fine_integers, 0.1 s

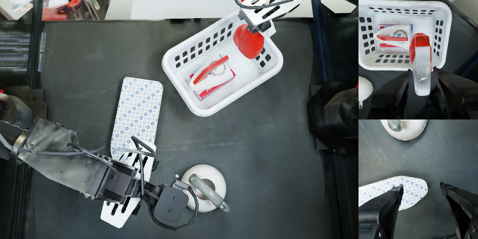R 167 -73 183, 9 18 -98, 91 -41 1, 52. L -144 169 269, -11 -8 -99, -59 81 0, 31. Camera 146 5 773, -19 0 -98, 1 100 -1
16666,-7342,18334,-25405,-16413,-2654,5189,-14449,16946,26852,9319,-28609,624,3142

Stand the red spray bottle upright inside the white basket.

16658,-7316,18318,-25416,-16399,-2665,5322,-16108,17247,25859,8833,-28755,593,0
